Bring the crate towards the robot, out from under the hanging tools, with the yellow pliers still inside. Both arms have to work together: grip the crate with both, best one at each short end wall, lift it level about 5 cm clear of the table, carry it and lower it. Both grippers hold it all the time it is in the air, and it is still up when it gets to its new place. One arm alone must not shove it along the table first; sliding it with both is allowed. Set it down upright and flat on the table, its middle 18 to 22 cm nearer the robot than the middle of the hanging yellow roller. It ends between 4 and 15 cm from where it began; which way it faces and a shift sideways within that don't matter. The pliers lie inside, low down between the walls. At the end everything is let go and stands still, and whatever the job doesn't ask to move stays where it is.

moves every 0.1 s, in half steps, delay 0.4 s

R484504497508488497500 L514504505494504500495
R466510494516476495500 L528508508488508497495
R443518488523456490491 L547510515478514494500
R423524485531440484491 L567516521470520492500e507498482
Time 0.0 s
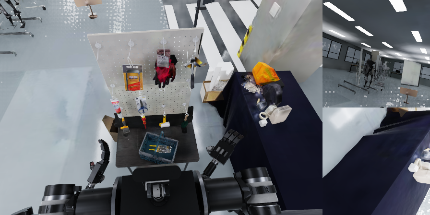C556 R613815368494534594600500506117e626810261 L373819349495563578505578437122e322782237

R419530482527434480494 L573516523469522490491e515504483
R415530484524430478493 L573518523466524492491
R413528484518432473494e562476506 L574514525466524492495
R413528484512434471492e552476508 L574514527467524490494
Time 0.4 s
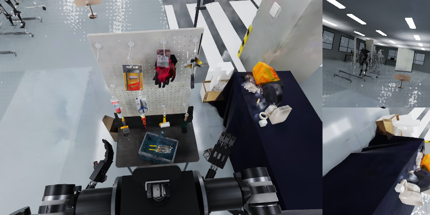C556 R600818366464516592592490538109e638807260 L384822352506575566500566425117e323782237

R417530484504436468494 L574516525465526490495
R415526488498438466494 L570516527464524492494
R415522488493444463494e552472536 L572514529466524494495
R415522488489446461492e540476531 L576512533468528496494
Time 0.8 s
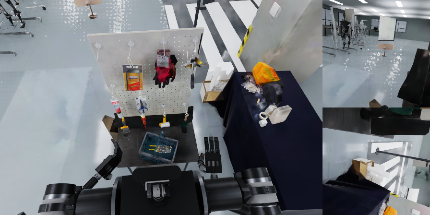C556 R579824362423515562556469577094e654802264 L402827358522589540486544411102e331788237

R417522488481454459494 L576512535470530498496
R414518492477460454494 L578512533470532498494
R410514490471464454500 L578512533470532502500
R410514492469470450500 L578512533470534504500
